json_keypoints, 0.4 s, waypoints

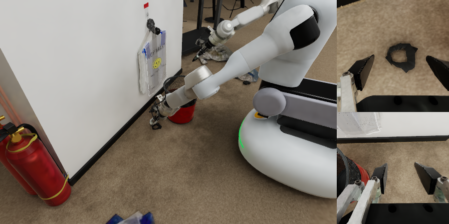R 538 -223 331, 59 0 -80, 1 -100 0, 48. L 589 213 47, 46 -15 -87, -32 -95 -1, 88. Camera 8 1025 983, 39 -65 -65, -86 -51 0
{"right": {"points": [466.9, -223.5, 427.4, 537.8, -189.0, 330.7, 538.5, -257.3, 331.0]}, "left": {"points": [533.9, 231.1, 152.0, 571.8, 161.8, 46.7, 606.7, 264.5, 47.5]}}

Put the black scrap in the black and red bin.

{"right": {"points": [466.3, -229.8, 423.7, 536.5, -193.8, 326.8, 537.2, -264.0, 326.6]}, "left": {"points": [538.1, 233.7, 144.7, 576.8, 163.6, 39.9, 612.3, 266.6, 40.8]}}
